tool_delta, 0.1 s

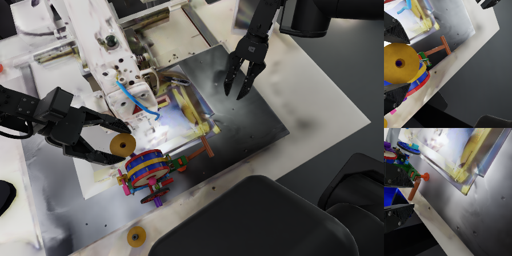R 129 526 334, -23 85 -46, 90 1 -43, 27. L -164 485 161, 70 71 -6, -10 1 -100, 63. Camera 757, 0 92 39, 100 0 0

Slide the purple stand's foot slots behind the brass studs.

R499499500500500500501 L497501502500500500459
